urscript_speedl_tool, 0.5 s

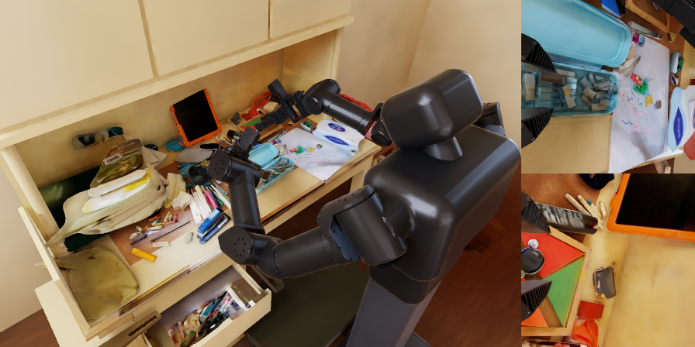R -1 863 1294, -68 63 36, 47 0 88, 51. L 11 884 1015, 49 67 56, 76 -1 -65, 39. Camera 930, 0 66 75, 100 0 0

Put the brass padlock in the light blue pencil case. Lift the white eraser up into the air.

speedl(in_tool([-0.056, 0.020, -0.143, 0.43, -0.41, -0.87]), a=5) # right
rq_move(160) # right
speedl(in_tool([-0.101, 0.112, -0.188, 0.37, 0.05, -0.30]), a=5) # left
rq_move(149) # left
